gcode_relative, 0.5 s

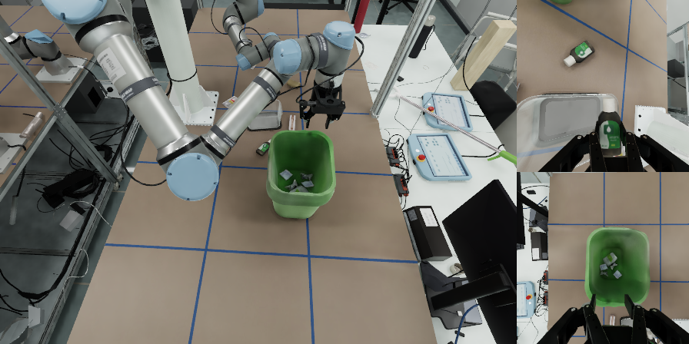R 584 -480 374, 0 -1 -100, -100 1 0, 61. L 343 -100 117, -45 -18 -87, -87 -12 47, 40. Camera 425 -1125 1021, -4 57 -82, 100 5 -1

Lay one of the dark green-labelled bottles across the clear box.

T1 G91 G1 X0.0 Y0.0 Z0.0 A0.0 B0.0 C0.0 S60.2
T2 G91 G1 X-0.1 Y-0.7 Z-26.7 A0.0 B0.0 C0.0 S28.2
